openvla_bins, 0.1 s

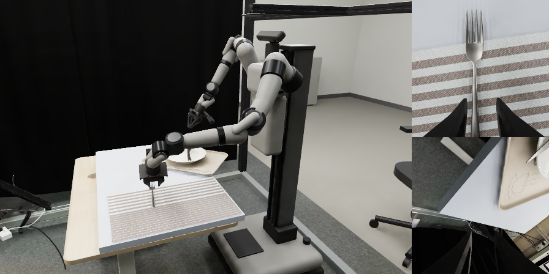R -89 -62 1676, -49 87 7, -34 -11 -93, 24. L -202 186 1157, -8 72 69, 98 -8 20, 30. Camera 627, 0 -94 -34

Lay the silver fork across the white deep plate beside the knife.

128 128 128 128 128 128 68 128 128 128 128 128 128 88
